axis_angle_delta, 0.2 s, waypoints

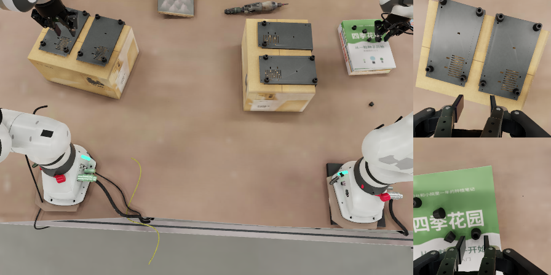R 580 -660 79, -3 0 -100, 2 -100 0, 32. L 378 509 294, 0 0 -100, 2 -100 0, 44. Camera -278 22 1205, 33 1 -94, 5 -100 1

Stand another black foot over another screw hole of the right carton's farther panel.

right position: 0.8 -0.1 -1.1; rotation: -0.17 -0.98 -0.01 0.8; gripper: 3.3
left gripper: 4.4
